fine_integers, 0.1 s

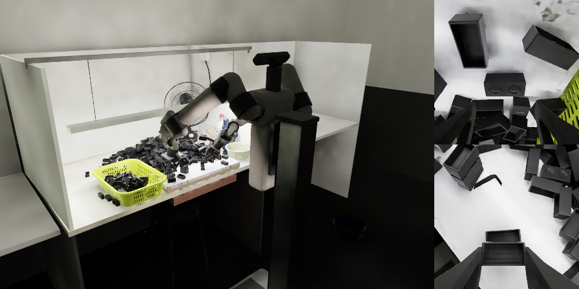R 468 -34 62, 39 47 -79, 77 -64 1, 41. L 502 176 46, 21 4 -98, -15 99 1, 58. Camera -848 990 753, 72 -60 -34, -64 -77 0
46775,-3387,6156,-24849,-11653,-8497,4119,50220,17577,4560,-2191,29202,310,5761

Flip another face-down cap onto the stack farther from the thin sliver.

47197,-2770,6065,-24789,-11586,-8489,3583,50009,17496,3932,-2281,29187,323,5876
